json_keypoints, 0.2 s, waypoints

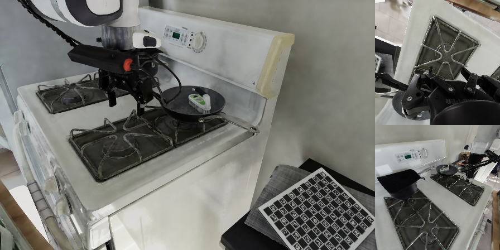R 396 16 94, -3 2 -100, -24 97 2, 88. Camera 62 -462 403, 66 53 -53, 64 -77 4
{"arm": {"points": [399.5, 14.0, 213.8, 409.2, -36.3, 92.6, 383.4, 68.6, 95.1]}}

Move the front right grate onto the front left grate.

{"arm": {"points": [372.4, 16.3, 202.7, 381.7, -36.2, 82.4, 362.3, 70.1, 83.0]}}
